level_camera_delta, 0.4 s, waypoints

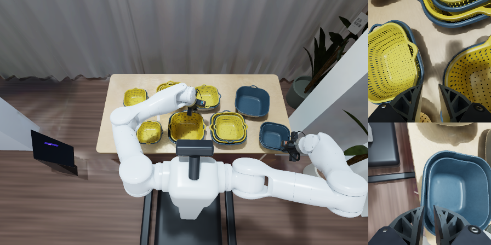R 538 1119 433, -20 93 31, 18 -27 95, 12. L 70 1118 685, 29 92 25, -25 33 -91, 21. Camera 1240, 0 89 46, 100 0 0

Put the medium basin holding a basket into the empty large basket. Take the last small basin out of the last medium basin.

R500500500500500500501 L514507528501502504501
